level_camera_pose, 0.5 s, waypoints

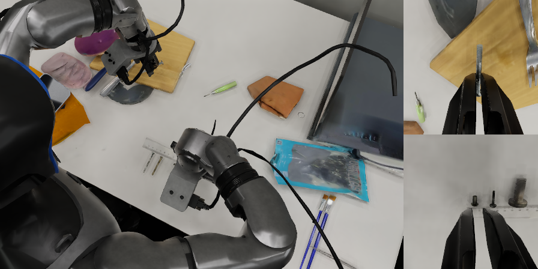R -11 716 180, 1 100 -1, -90 1 44, 10. L -109 705 426, 12 99 6, -47 0 88, 4. Camera 756, 0 94 35, 100 0 0
R497679295501600499410501544010 L473676356512599506453500588004

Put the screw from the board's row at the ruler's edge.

R507677291502600500410502543009 L472676350518598504447506585000
